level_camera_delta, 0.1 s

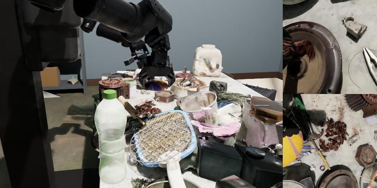R 58 273 844, 0 86 50, 100 0 0, 87. L 61 414 1422, 39 91 -13, -60 36 72, 23. Camera 476, 0 34 94, 100 -1 0

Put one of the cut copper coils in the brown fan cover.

R500500500500500500459 L500500500500500500506
